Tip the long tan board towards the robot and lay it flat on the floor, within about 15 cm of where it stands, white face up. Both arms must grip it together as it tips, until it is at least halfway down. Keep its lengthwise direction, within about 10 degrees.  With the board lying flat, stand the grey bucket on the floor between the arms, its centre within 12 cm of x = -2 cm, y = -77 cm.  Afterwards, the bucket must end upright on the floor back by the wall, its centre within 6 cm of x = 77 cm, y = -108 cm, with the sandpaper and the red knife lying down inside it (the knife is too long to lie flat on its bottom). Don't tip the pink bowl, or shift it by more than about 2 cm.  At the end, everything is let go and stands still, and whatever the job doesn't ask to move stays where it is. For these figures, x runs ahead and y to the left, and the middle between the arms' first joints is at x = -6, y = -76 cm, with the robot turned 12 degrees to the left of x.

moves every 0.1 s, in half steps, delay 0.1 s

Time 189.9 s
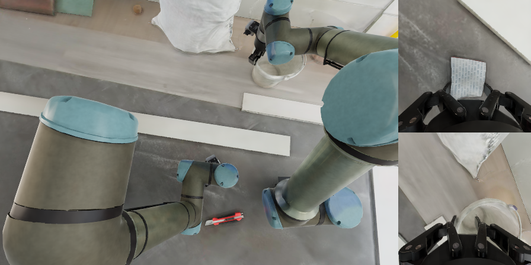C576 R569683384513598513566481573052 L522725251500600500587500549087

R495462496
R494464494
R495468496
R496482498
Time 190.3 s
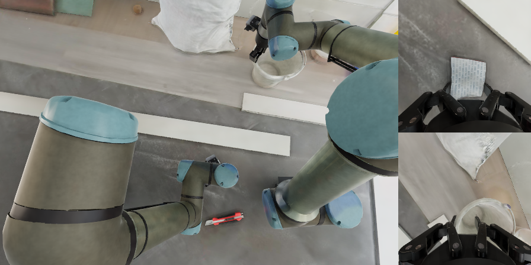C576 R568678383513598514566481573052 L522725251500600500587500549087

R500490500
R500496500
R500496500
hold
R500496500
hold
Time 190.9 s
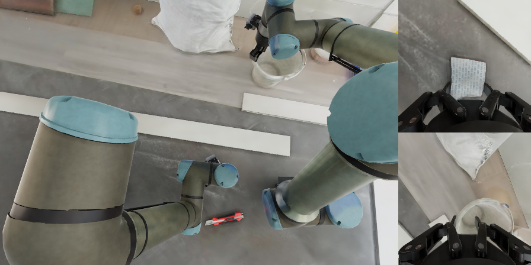C576 R568676383513598514566481573053 L522725251500600500587500549087

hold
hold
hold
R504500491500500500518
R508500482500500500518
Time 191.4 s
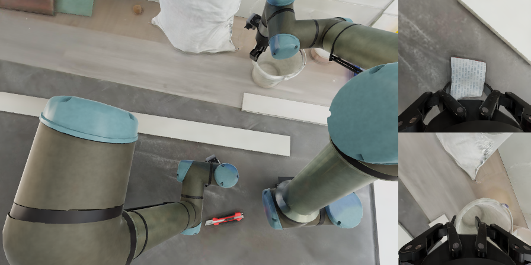C576 R568676383513598514566481573053 L522725251500600500587500549087

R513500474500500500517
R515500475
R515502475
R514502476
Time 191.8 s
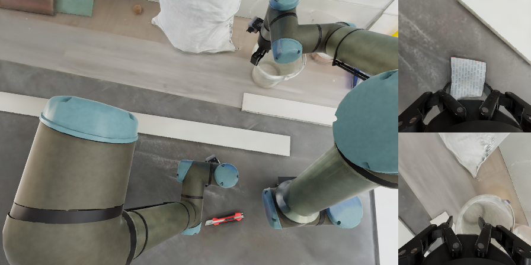C576 R571676378513598514566481573071 L522725251500600500587500549087

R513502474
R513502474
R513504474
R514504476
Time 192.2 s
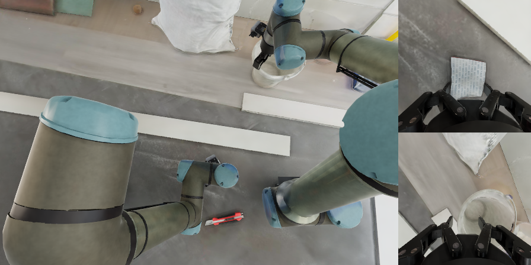C576 R573676373513598514566481573071 L522725251500600500587500549087

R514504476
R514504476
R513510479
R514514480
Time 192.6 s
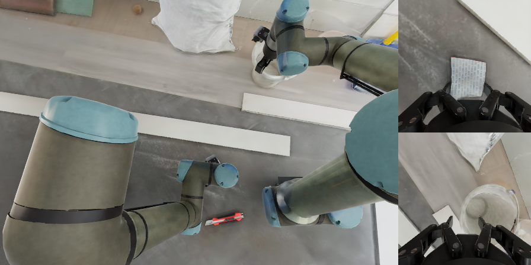C576 R575677369513598514566481573071 L522725251500600500587500549087

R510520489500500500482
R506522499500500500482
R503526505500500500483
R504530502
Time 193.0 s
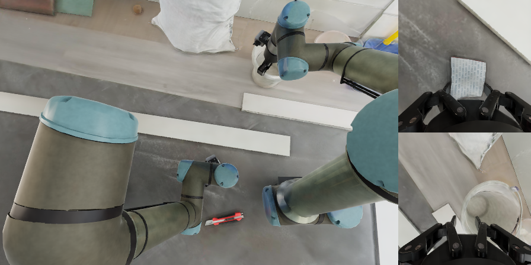C576 R576680368513598514566481573053 L522725251500600500587500549087

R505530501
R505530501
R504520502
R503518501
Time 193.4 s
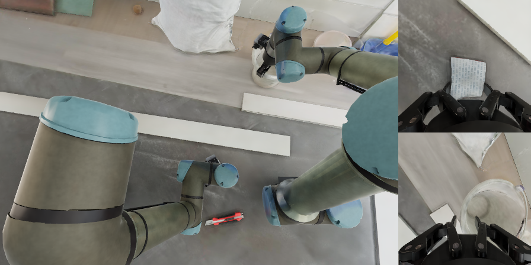C576 R577684368513598514566481572052 L522725251500600500587500549087

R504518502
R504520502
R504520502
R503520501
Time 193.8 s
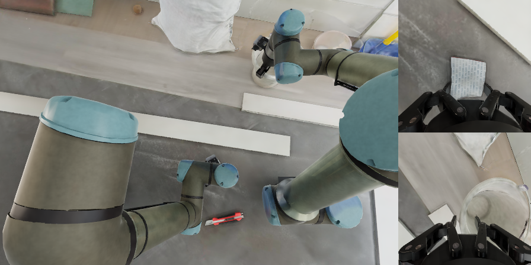C576 R577687369513598514566481572052 L522725251500600500587500549087

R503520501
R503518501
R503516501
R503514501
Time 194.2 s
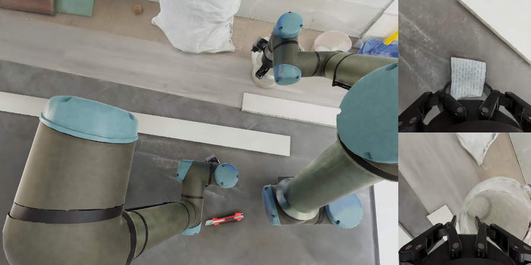C576 R577689369513598514566481572052 L522725251500600500587500549087

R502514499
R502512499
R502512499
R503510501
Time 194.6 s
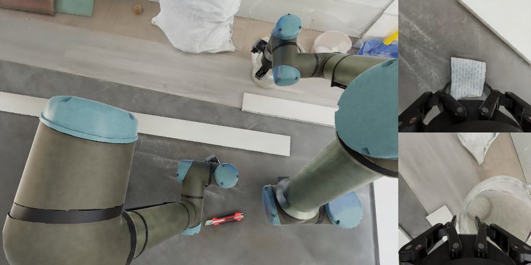C576 R578691369513598514566481572052 L522725251500600500587500549087

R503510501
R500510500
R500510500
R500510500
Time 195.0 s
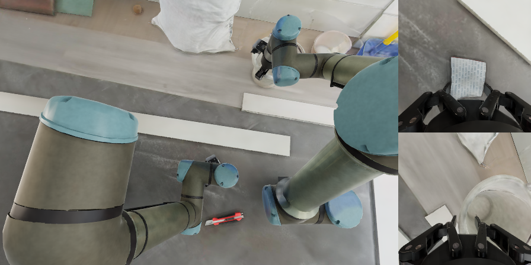C576 R578692370513598514566481572052 L522725251500600500587500549087

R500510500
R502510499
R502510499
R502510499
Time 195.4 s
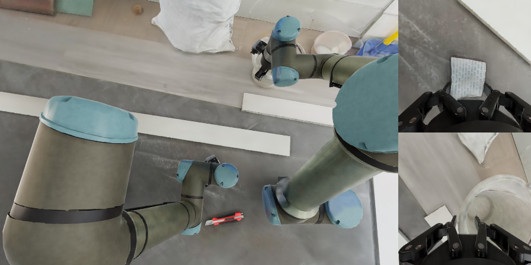C576 R578693370513598514566481572052 L522725251500600500587500549087

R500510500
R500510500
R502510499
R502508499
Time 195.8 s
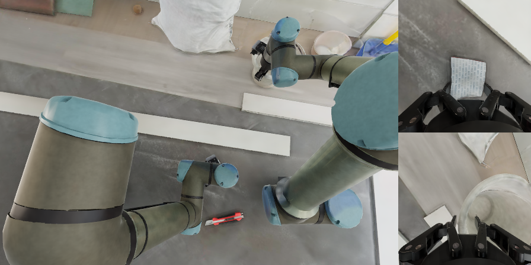C576 R578694370513598514566481572052 L522725251500600500587500549087

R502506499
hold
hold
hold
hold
